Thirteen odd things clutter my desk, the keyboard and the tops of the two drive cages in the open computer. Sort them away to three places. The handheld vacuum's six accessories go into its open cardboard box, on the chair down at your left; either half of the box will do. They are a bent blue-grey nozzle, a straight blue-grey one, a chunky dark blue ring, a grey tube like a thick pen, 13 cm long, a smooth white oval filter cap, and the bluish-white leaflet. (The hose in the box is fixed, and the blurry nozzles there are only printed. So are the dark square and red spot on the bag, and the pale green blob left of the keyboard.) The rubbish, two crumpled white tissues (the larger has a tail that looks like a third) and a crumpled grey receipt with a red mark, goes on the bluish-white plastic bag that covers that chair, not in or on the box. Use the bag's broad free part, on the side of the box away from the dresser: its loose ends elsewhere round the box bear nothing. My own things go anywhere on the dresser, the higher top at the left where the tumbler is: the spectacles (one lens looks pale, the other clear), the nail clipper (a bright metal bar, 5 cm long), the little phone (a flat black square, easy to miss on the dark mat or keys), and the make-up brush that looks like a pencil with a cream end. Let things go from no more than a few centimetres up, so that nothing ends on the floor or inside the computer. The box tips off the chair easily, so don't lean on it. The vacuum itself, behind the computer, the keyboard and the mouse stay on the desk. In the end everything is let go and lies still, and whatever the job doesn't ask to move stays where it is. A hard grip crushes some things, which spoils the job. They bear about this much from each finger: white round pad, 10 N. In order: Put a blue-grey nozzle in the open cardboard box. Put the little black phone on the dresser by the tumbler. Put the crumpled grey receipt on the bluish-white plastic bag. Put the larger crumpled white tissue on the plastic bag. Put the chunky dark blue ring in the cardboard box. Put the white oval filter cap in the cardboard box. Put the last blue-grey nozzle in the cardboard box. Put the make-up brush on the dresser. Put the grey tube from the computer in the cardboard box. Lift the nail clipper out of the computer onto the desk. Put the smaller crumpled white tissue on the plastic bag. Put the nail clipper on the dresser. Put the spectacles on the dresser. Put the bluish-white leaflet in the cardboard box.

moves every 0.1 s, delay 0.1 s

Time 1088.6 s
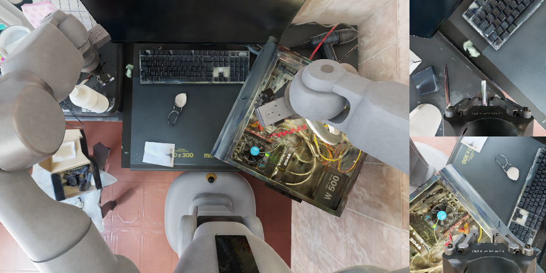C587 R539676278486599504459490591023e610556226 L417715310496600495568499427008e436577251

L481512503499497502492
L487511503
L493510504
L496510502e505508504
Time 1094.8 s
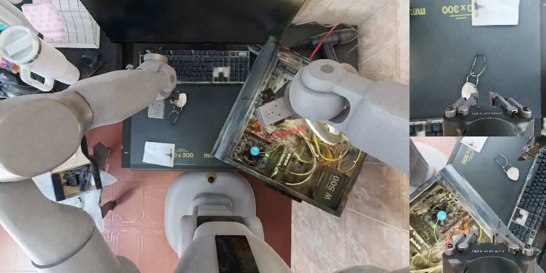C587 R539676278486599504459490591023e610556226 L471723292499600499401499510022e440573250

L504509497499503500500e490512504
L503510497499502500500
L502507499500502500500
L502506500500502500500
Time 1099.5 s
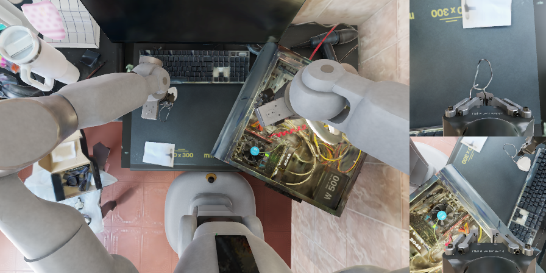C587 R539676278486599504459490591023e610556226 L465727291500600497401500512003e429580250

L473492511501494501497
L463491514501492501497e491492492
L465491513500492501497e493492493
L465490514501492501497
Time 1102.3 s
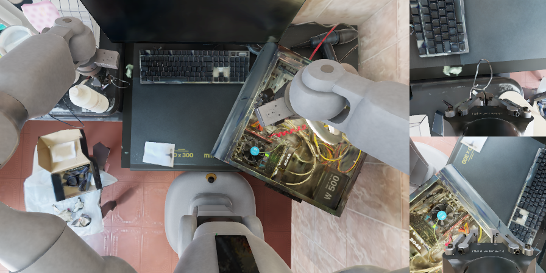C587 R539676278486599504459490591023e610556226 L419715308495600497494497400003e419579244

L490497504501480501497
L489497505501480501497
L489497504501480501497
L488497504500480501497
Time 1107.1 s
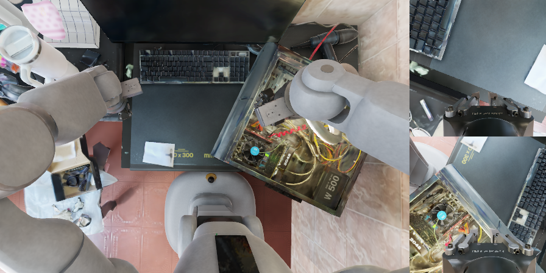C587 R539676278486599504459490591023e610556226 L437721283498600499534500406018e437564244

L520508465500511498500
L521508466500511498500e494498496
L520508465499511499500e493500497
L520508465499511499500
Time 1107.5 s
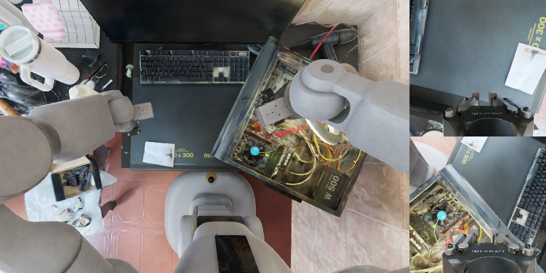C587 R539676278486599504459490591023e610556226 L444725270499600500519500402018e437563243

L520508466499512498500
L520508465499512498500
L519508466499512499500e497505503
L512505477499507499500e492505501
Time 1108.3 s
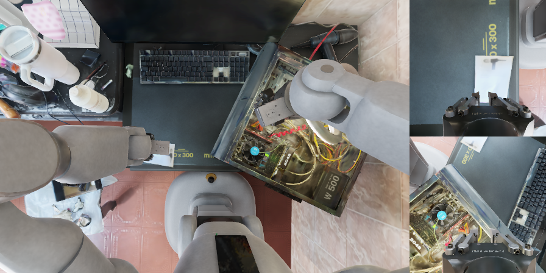C587 R539676278486599504459490591023e610556226 L456729250502600500493500400018e437565244

L505506491e491509503
L504509493500501500500
L503509494
L502507496500502500500
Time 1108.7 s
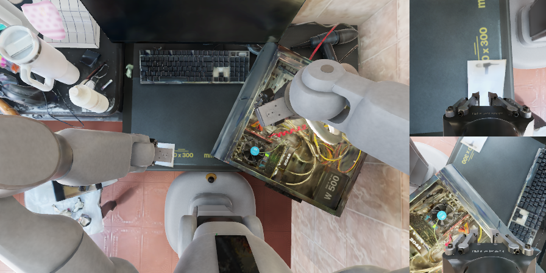C587 R539676278486599504459490591023e610556226 L458732246503600500489500401018e435568246

L502506497
L502505498e494508503
L502505498e493508502
L502506498500501500500
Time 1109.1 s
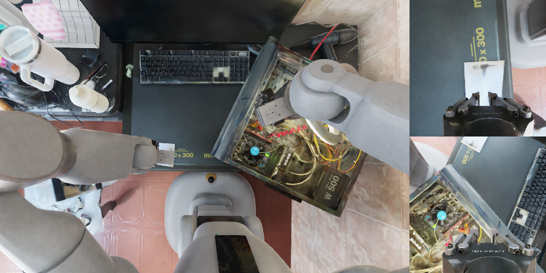C587 R539676278486599504459490591023e610556226 L459734245502600500488500401018e435571247

L501505499
L500502500
hold
hold
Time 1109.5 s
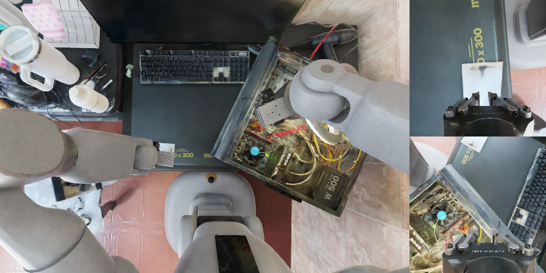C587 R539676278486599504459490591023e610556226 L459736244503600500487500401018e434572248

hold
L500502501500501500540
L500505501500500500540
L500505500500500500540
L501504500500500500540
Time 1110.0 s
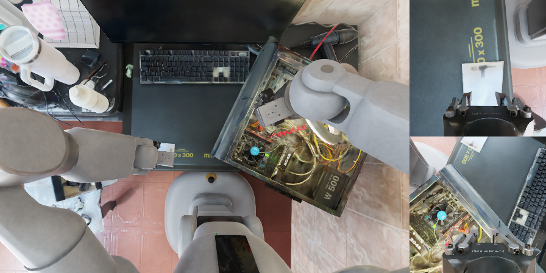C587 R539676278486599504459490591023e610556226 L459736245502600500486500401047e435573248

L501505500500500500533
L500504500500500500521
L499504500500500500508
L500505501
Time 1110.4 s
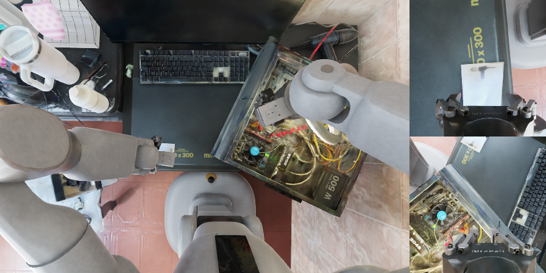C587 R539676278486599504459490591023e610556226 L459738244502600500486500401090e435575250

L500505500
L500505500e495506501
L500505500e495507502
L500504500
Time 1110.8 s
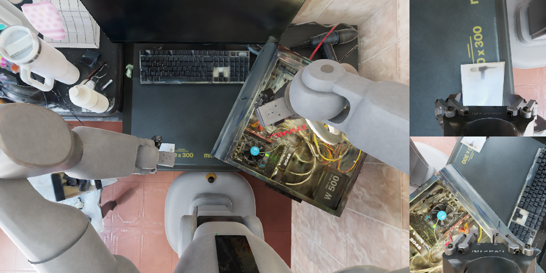C587 R539676278486599504459490591023e610556226 L459740244502600500486500401091e434577250

L500504501
L500505501
L500505500
L500505500
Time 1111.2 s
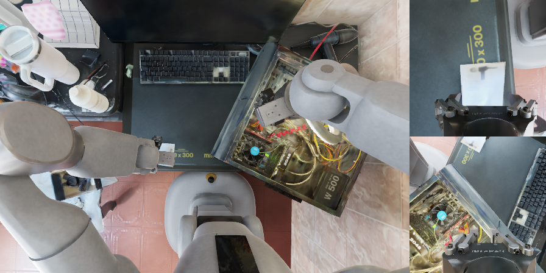C587 R539676278486599504459490591023e610556226 L459742244502600500486500401091e434579251

L500506500
L500506500
L500505501
L500504501
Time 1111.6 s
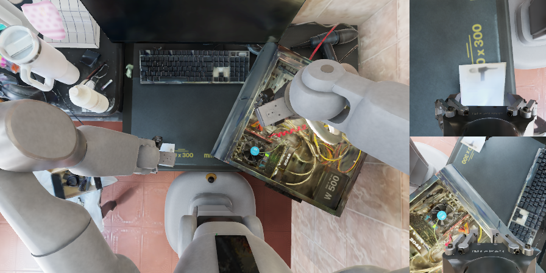C587 R539676278486599504459490591023e610556226 L459744244502600500486500401091e434581252

L500503501
L500503500
L500503500
L500504500
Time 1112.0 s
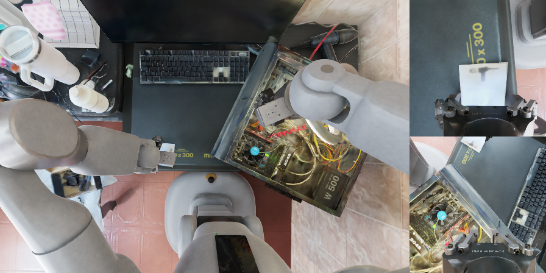C587 R539676278486599504459490591023e610556226 L459745244502600500486500401092e434582253

L500500500
hold
L500499500
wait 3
L500500499500500500495
L500502499500500500495
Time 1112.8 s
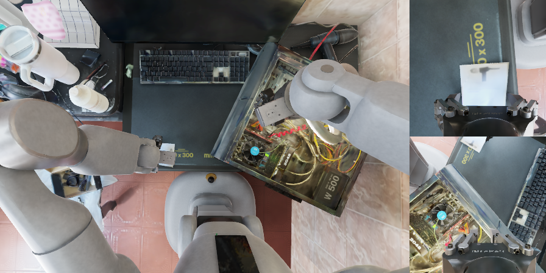C587 R539676278486599504459490591023e610556226 L459745245502600500486500401092e434582253

L500502499500500500494
L500502500500500500494
L500502500500500500495
L500500500500500500495
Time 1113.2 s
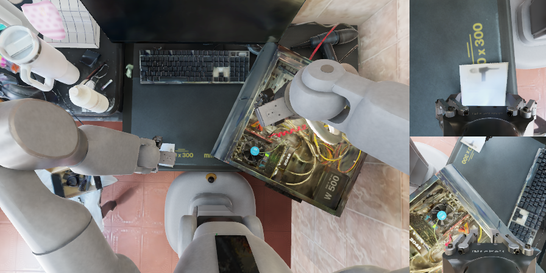C587 R539676278486599504459490591023e610556226 L459745245502600500486500401090e434582253

L500496500500500500507
L500497501
L500498500500500500507
hold
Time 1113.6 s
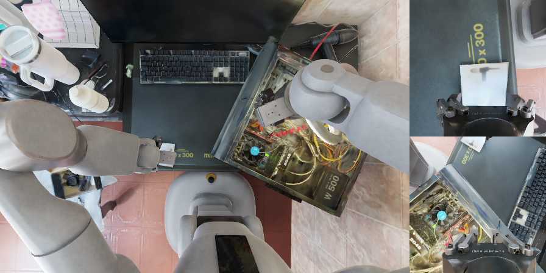C587 R539676278486599504459490591023e610556226 L459744245502600500486500401087e434581252

L500502499
L500503499
L500500500
L500500500
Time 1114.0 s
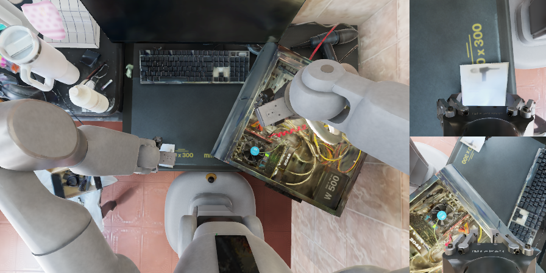C587 R539676278486599504459490591023e610556226 L459744244502600499486500401087e434581252

hold
hold
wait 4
L496477499
L492454499
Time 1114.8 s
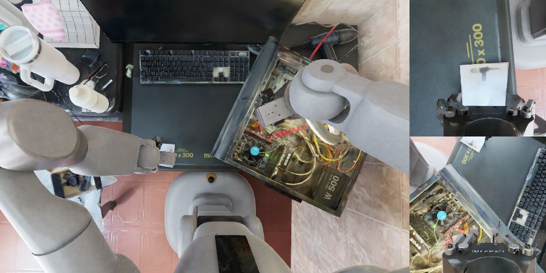C587 R539676278486599504459490591023e610556226 L459743244502600499486500401087e433580251

L482459498503498496500
L474476491505496492500
L477489488502496495500
L479493491503497494500
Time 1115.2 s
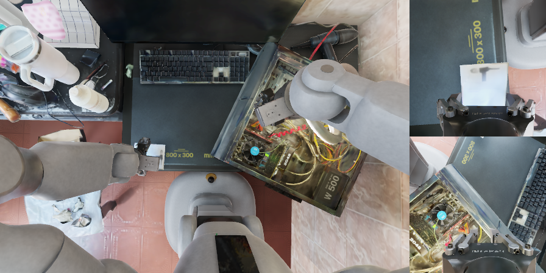C587 R539676278486599504459490591023e610556226 L451730243508600504489505401087e424566239

L473495493505497492500
L464498487504495493500
L466499489504495493500
L465501491504496494500e473502476
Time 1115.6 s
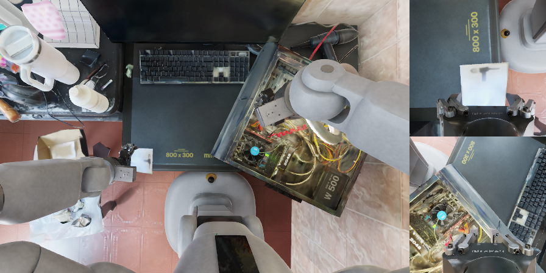C587 R539676278486599504459490591023e610556226 L441728239518598510493512401087e413564229

L463503493504496495500
L464504493504496495500
L463504492504497495500
L463504492504497496500
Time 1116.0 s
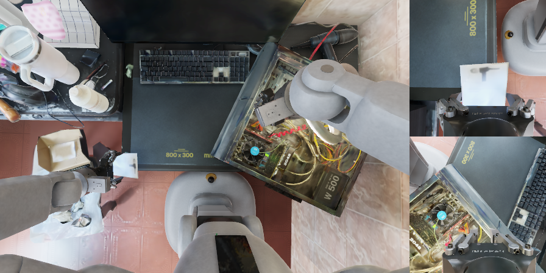C587 R539676278486599504459490591023e610556226 L427729234526595517499518402087e404566221

L462505493503497496500
L463507493504497495500
L461508494505497495500
L462509492504496494500
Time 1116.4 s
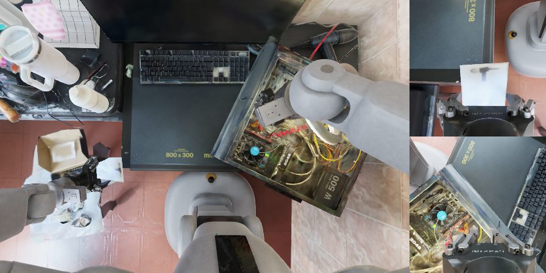C587 R539676278486599504459490591023e610556226 L414731230533592523504523403087e397570216

L462510494505496494500
L462512494505496494500
L462513493504497495500
L462515493501497499500
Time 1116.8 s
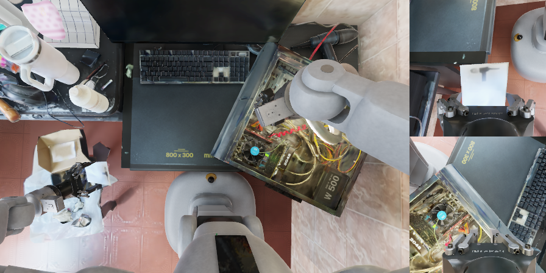C587 R539676278486599504459490591023e610556226 L401735227541586530511528405087e388579209

L463517492498497503500e488515485
L466518493496497505500e491511488
L467518494495497507500
L468519494495498507500
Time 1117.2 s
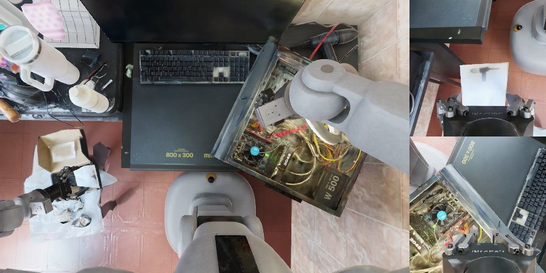C587 R539676278486599504459490591023e610556226 L388742223536589528514525404087e383586204

L470520493495498506500
L470522493494497506500
L470522495495497507500
L471522496495497507500e491517484
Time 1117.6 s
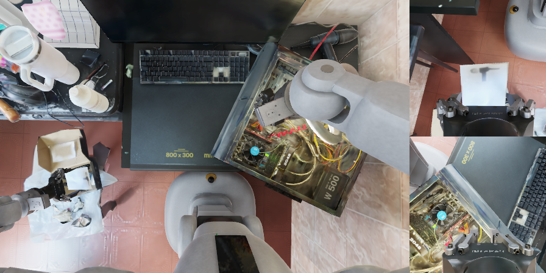C587 R539676278486599504459490591023e610556226 L376751219527594522516518403087e381592202

L473523494495497506500e490519482
L473523498496497506500
L471523496495497506500
L472524495495497506500
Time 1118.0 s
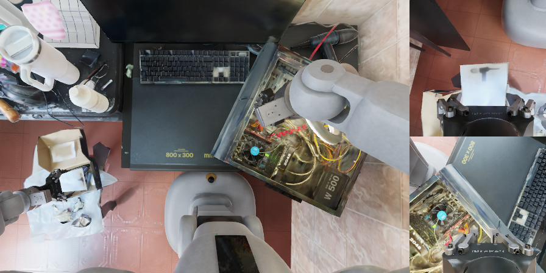C587 R539676278486599504459490591023e610556226 L366761216519597514519511402087e377600195

L471524495495497507500
L472524496495497507500
L473525497495497507500
L476527499495496507500
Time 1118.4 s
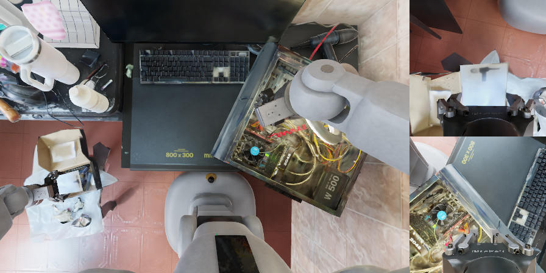C587 R539676278486599504459490591023e610556226 L356771212509599505521503402087e375612184

L478528501495496507500
L483530503498497504500
L486531503
L489533500
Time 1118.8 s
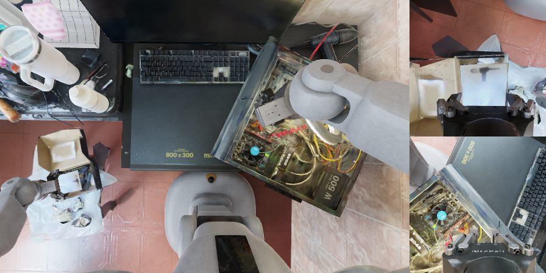C587 R539676278486599504459490591023e610556226 L349784211502600500523499403087e376632170

L492535499
L496532500
L496527499
L496521499
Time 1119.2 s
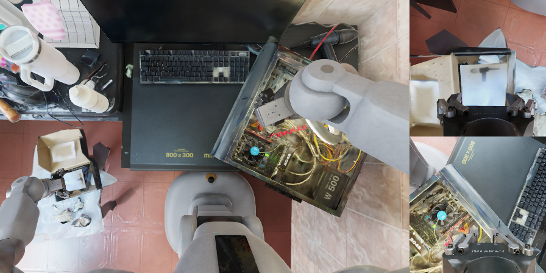C587 R539676278486599504459490591023e610556226 L347797211502600500524500403087e381648169

L497512499
L498510499
L499511500
L501512499
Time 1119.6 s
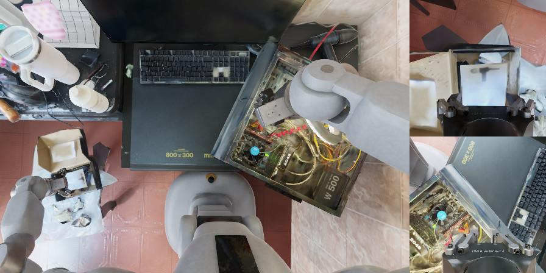C587 R539676278486599504459490591023e610556226 L346802211502600500524500403087e384654170

L499509499
L498507500
L500507500
L501507500
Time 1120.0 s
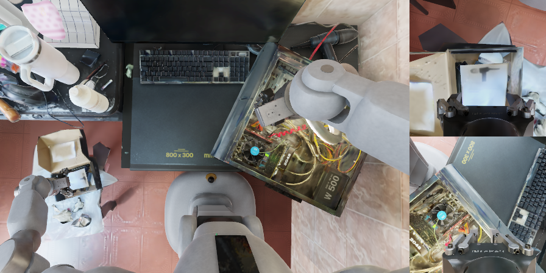C587 R539676278486599504459490591023e610556226 L346806211502600500524500403087e386659172

L500506499
L500506500
L500504500
L500502500
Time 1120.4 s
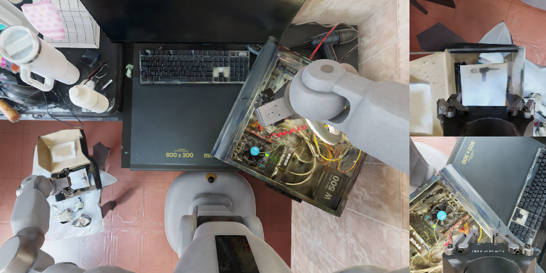C587 R539676278486599504459490591023e610556226 L346808211502600500524500403087e388661173

hold
hold
hold
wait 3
L501500500500500500514
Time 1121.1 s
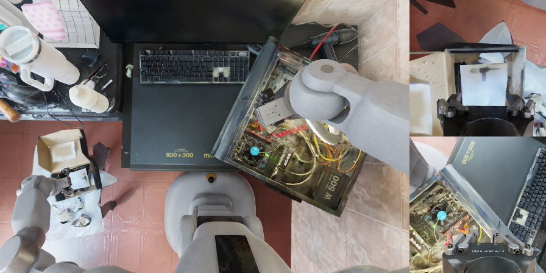C587 R539676278486599504459490591023e610556226 L346808211502600500524500403087e388662173

L501499500500500500509
L500499500500500500506
L498498500
L498476500
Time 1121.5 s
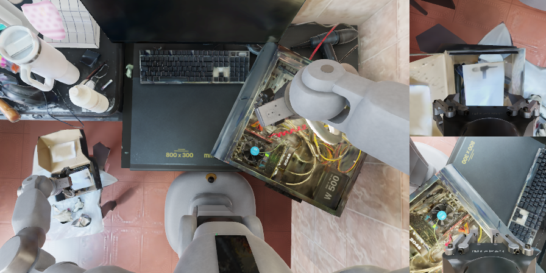C587 R539676278486599504459490591023e610556226 L347809211502600500524499403096e387660173

L498455500
L500444502
L509447504
L509449501
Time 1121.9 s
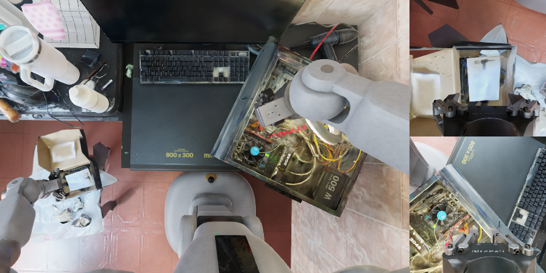C587 R539676278486599504459490591023e610556226 L345791210501600500526500403096e379642170

L507448501
L506448500
L506449497
L506450493498502499500
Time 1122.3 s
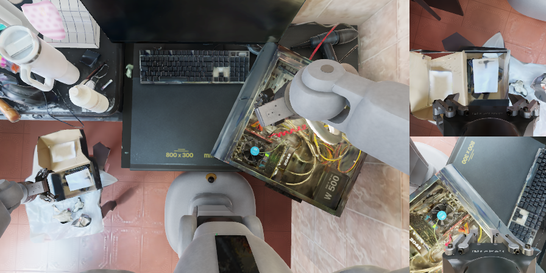C587 R539676278486599504459490591023e610556226 L345769213501600502526502403096e375612183

L505450489497501499500e524445561
L505471491e516471533
L504492494
L505502493
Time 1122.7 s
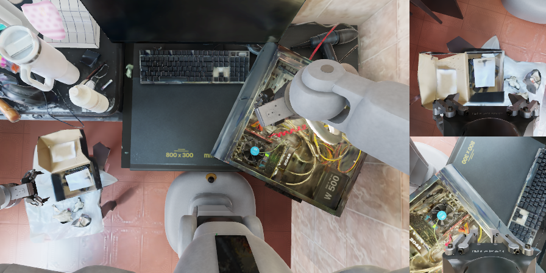C587 R539676278486599504459490591023e610556226 L345753212502600501525500403096e381594204

L502501497
L502501498
L502501498
L502501499
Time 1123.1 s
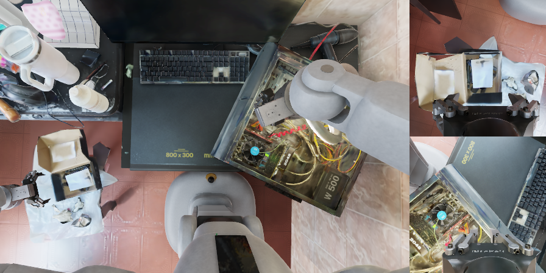C587 R539676278486599504459490591023e610556226 L346753211502600500525500403096e381594204

hold
hold
hold
hold
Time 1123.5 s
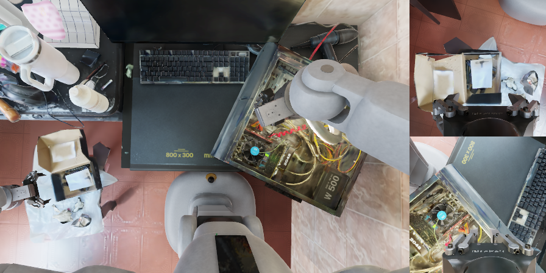C587 R539676278486599504459490591023e610556226 L346753211502600500525499403096e381594204

hold
hold
hold
hold
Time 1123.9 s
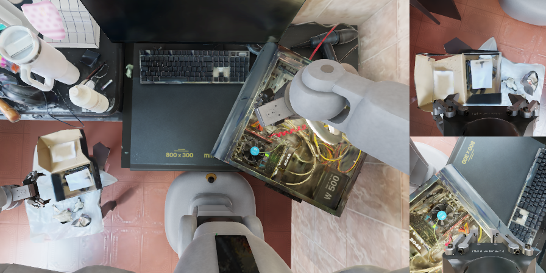C587 R539676278486599504459490591023e610556226 L347753211502600500525500403096e381594204

hold
hold
hold
hold
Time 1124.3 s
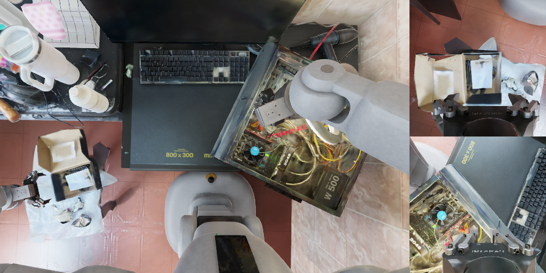C587 R539676278486599504459490591023e610556226 L347753211502600500525500403096e381594204

done
